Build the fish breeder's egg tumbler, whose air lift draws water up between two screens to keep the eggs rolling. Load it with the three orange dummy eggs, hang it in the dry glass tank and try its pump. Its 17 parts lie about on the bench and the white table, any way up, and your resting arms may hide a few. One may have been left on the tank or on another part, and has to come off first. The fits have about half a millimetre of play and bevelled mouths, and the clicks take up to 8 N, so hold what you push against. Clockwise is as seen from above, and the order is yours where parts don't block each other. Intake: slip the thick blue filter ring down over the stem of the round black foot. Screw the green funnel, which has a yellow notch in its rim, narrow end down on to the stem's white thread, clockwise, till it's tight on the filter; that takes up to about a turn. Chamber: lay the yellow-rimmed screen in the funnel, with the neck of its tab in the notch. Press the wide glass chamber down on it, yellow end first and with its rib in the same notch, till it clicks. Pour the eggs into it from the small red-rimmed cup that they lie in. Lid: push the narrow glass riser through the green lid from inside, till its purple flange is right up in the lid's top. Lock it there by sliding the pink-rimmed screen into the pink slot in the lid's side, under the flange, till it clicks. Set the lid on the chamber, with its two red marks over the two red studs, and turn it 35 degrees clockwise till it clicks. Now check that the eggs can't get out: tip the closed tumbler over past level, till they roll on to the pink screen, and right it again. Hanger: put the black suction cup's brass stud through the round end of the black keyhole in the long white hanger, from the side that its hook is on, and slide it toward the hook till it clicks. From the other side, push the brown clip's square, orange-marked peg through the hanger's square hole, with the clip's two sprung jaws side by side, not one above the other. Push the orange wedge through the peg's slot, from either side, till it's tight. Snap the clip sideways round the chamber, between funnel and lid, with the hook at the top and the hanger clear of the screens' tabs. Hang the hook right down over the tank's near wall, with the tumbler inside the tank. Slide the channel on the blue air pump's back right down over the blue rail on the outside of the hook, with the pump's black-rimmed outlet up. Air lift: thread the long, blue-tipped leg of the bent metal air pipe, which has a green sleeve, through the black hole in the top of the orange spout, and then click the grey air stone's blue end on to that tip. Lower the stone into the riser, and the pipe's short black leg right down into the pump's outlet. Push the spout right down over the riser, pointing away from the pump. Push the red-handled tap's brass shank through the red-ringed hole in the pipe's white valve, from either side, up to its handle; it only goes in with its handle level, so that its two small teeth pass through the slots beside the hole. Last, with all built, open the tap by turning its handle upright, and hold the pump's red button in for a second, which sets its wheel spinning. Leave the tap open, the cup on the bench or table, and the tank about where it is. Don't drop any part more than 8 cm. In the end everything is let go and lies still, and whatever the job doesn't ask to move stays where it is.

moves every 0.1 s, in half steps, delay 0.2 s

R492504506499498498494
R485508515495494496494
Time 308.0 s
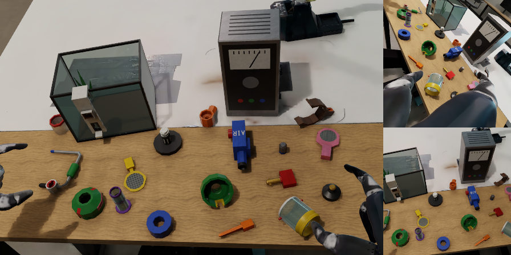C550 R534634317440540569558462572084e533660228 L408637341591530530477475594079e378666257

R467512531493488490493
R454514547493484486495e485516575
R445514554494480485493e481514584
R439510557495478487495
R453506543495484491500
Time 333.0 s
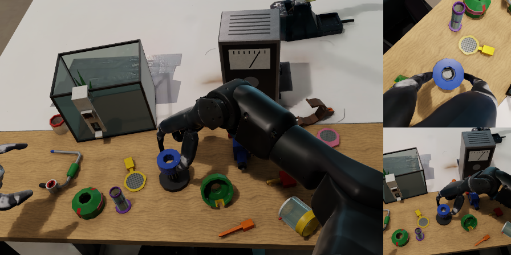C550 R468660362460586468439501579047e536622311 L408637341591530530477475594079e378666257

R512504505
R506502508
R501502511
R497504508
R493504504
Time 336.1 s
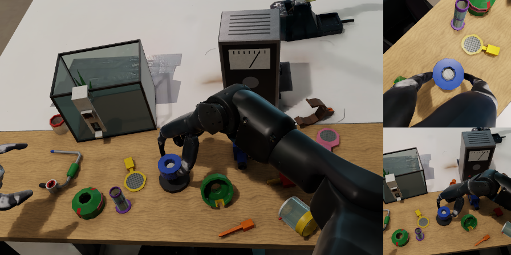C550 R468663361461586467439502579047e535623310 L408637341591530530477475594079e378666257

R500524500497500499490
R498522496
R496518497
R498512496
R498514496499500498490
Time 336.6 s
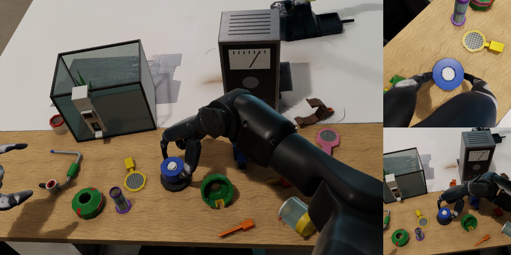C550 R468667362461586467439503579047e535624310 L408637341591530530477475594079e378666257

R498516496
R496516497
R496510497
R496504497
R499502498
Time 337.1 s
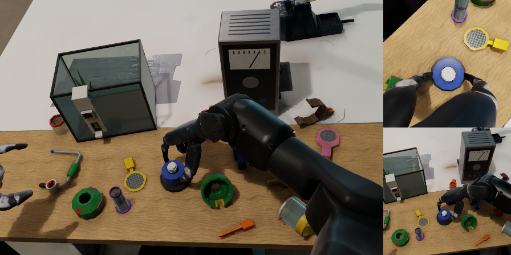C550 R468669362461586467440504580047e534625309 L408637341591530530477475594079e378666257

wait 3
R499502498499500498514
R497500499499500498514
R497500499500500500509
hold
hold
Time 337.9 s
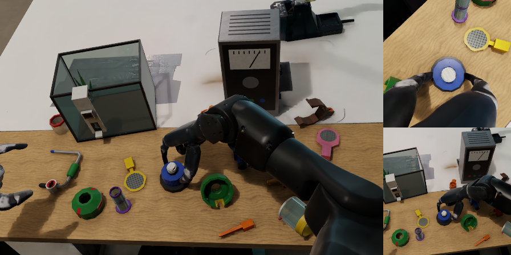C550 R468670361462586467439504579050e534625309 L408637341591530530477475594079e378666258

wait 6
R504492503 L507500501502504504500
R506486503 L514500501503506505500
R512468505 L529502503505512513500e517506523
R520452508 L540502504507518517500e521508536
R536442499501502502500 L553498506509522518500
R551442489 L556500507510524519500
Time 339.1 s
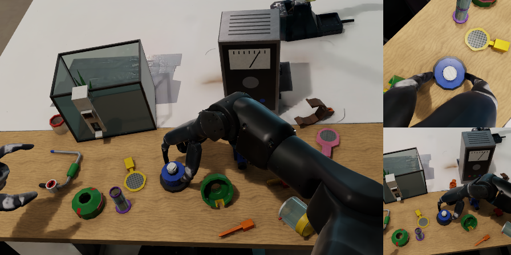C550 R470666361462586466439504579050e536624309 L412638341590537524486471595079e379666260

R540464490 L539500505507518512500
R544470486501502502500 L531502507507514512500e523506531
R550466474497502504500 L537508505507516517500e528506535
R550468476 L539502505507516512500
R558472474500504500500 L539502505507518512500
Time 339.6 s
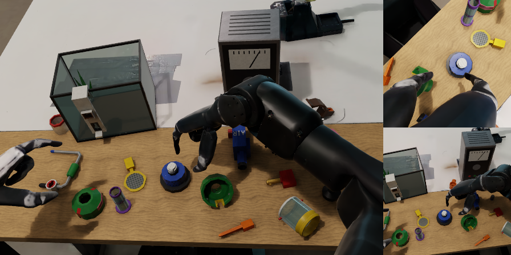C550 R478655357460585467439503579050e546619306 L421640342586549513506465593079e381667268

R560468468499502503500 L541506505507518517500
R553472472 L537504505506516515500
R557472475 L539504505507518514500
R557466467 L541508505509520518500
R551470473 L537508505506516515500
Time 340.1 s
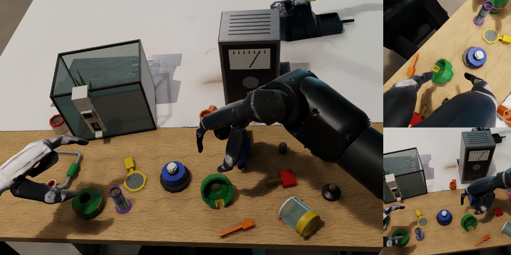C550 R490649352458585467441502581050e556616300 L430641342582557504522462590079e383666275

R556470473 L537506505506516515500
R557466466500502500500 L541510505508520519500e486486541
R552470470 L537506505508518516500e480486540
R555470471 L535508506508516516500
R559468467 L539510506509518518500
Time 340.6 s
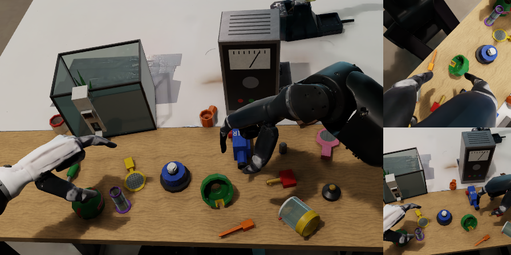C550 R503640345458585468442502581050e567610292 L440644343572569494543462582079e382664284

R553470472501498497500e540458461 L539508505507518514500
R555470471e540452461 L537508505507516514500e488480547
R558464469 L539512506508518519500e487476552
R553464477 L533508507507516517500
R552464475503500496500 L540508508509518518500
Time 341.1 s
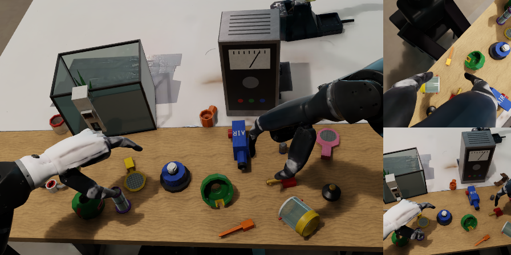C550 R513634338459584466441504580050e575604284 L448647344563577489557464574079e381662292

R556464468 L548514506511522521500
R540474477 L536508504507516514500e500476547
R529482487501500497500e515464476 L539508506507516512500e500472552
R521486484e511466483 L545516508508522520500
R516486492 L557518509510526524500
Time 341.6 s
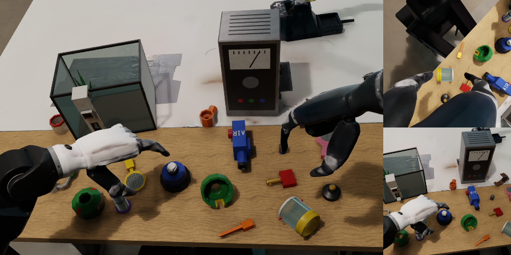C550 R524627331460585466440504580050e581596275 L458651345548587486573470561079e384656305

R508488498 L559516510512526523500
R500494500 L562518506511526521500
R497496499 L562518506512526523500e542458562
R496496500 L559518505509524522500e541454560
R496496500e501486502 L552514509510522519500
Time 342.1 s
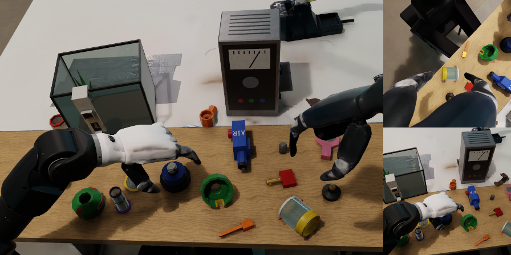C550 R527626330462586467441505580050e582593273 L471657346526595484589483541079e391649317

R497496499e501484502 L542508507509516513500
R502496499 L536506504507514510500
L529508503505512509500
L524506503504510507500e518474525
L522504502505508504500e512474523
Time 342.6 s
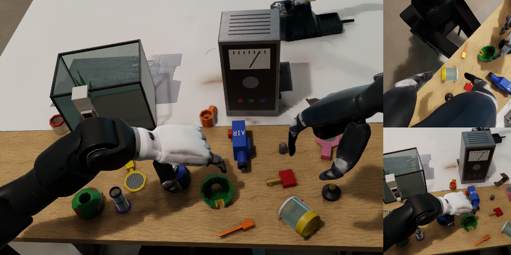C550 R526625330461586467440504580050e582591273 L480661347511599487596493528079e399643325

L518502504505506506500
L510502506503504505500
L511502503502504504500
L513504500502506504500
L515504499502506504500
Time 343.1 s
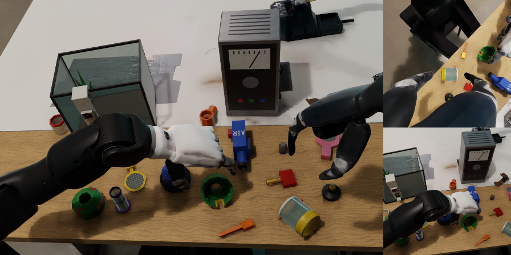C550 R526625330461586467440504580050e582591273 L483662348506599489597497523079e402639329

L512500501e507484512
L507498501e501486511
L503498501
hold
hold
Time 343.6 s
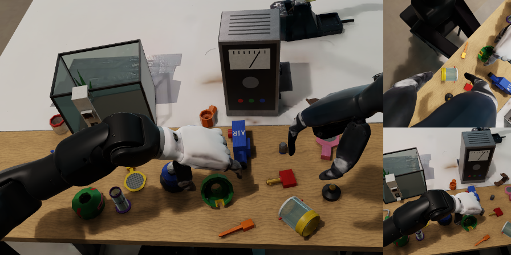C550 R526625330461586467440504580050e582591273 L486663347504599490598498520079e404637330

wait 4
L500504500
L500508500
L499520498
L499526498
L496524497
L498522496
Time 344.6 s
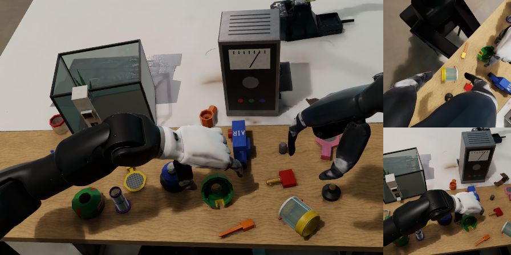C550 R526625330461586467440504580051e582591273 L486665348505599490598497520079e403637330

L498520496e496500500
L498520496e496498502
L497518499
L497516499
L497516499
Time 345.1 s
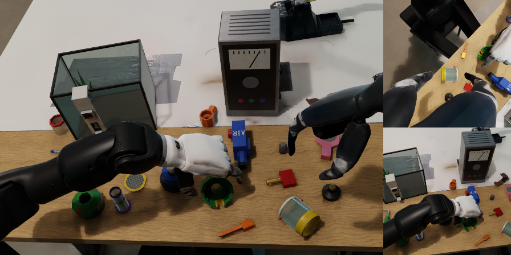C550 R526625330461586467440504580051e582591273 L486669348505599490598497520079e402638329

L498512496
L496508497
L499504498501500502460
L499504498501500502460
L501504497501502502460
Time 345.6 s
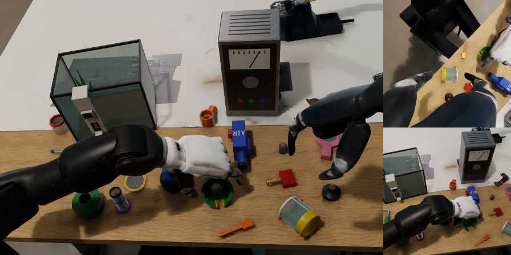C550 R526625330461586467440504580051e582591273 L486670348505599490598497520061e402638329

L499502498501502502460
L499502498501500502460
hold
hold
hold
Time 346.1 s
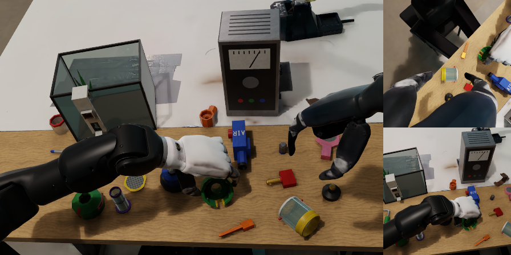C550 R526625330461586467440504580051e582591273 L485670348505599491598497520061e402638329

hold
L499494498
L499486498
L500468500497498499490
L499452503495498496490
L499450507493494490490
L493456513487488489490
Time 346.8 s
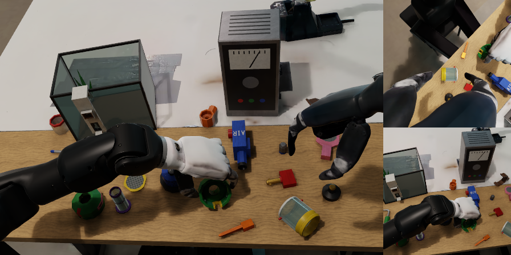C550 R526625330461586467440504580051e582591273 L485667346503599488598500520060e402638329

L489472513480482488490
L487480514476480485490
L481486512474480484490
L478490514474478484490
L477490517474478484490
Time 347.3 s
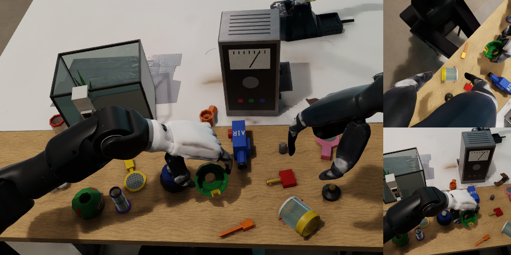C550 R526625330461586467440504580051e582591273 L483660348516595473594494533060e399638329

L477490517474478484490
L475490518474478484490
L474490518474478484490
L473488521474478484490
L473488521475478486490
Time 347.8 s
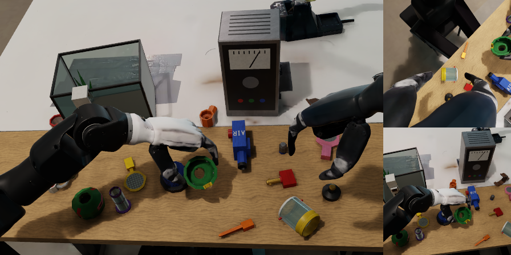C550 R526625330461586467440504580051e582591273 L478658351531585458587493549060e395641326

L471488522476478485490
L470488520476478485490
L466488522476478484490
L465488523476478484490
L475494518485486490490
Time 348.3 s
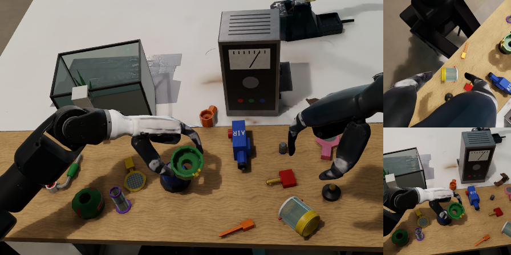C550 R526625330461586467440504580051e582591273 L471655355551568447575496566060e390645322

L478496514487488493490
L480492513486488491490
L479492516488486490490
L483496511492490493490
L489500508493492495490
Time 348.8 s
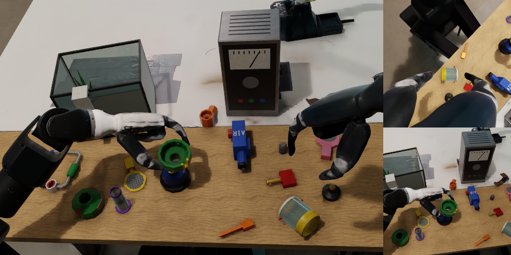C550 R526625330461586467440504580051e582591273 L466654358561557445567499574060e387647319

L489504508493494495490
L487506509493494495490
L490502507495494496490e503510489
L497502506e506510490
L502506504
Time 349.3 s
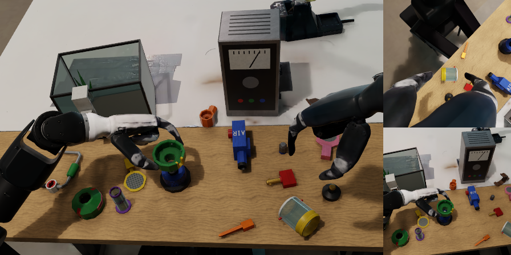C550 R526625330461586467440504580051e582591273 L464655359565552445564502577060e386648317

L503504501
hold
L501498502
L502496504
L502496504
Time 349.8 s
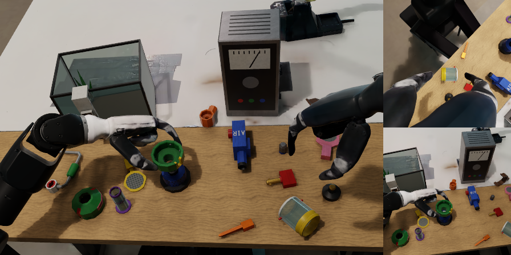C550 R526625330461586467440504580051e582591273 L463657360566551445563502578060e386649316

L501496502
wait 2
L499502503
L500506504498500496490
L501508502
L502510499
L501512497
L501514497
L501514497
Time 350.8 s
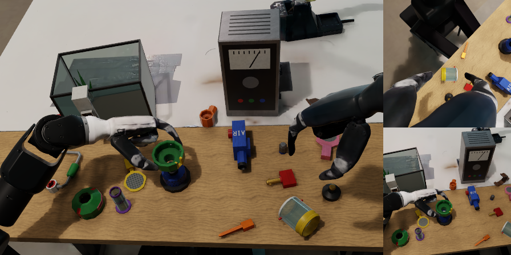C550 R526625330461586467440504580051e582591273 L463658360567551445563501578060e387650316

L499514498
L499512498
L496512497
L496512497
L498512496
